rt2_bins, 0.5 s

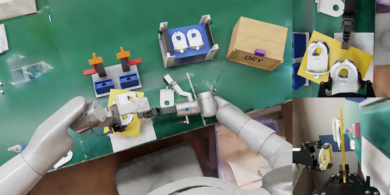R 334 3 72, 17 99 0, -1 0 -100, 4. L 338 75 123, 4 -30 -95, -100 2 -4, 51. Camera 173 37 1036, 22 -8 -97, -33 -94 0

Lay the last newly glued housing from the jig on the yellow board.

0 128 128 128 128 128 128 255 121 127 112 137 136 116 217
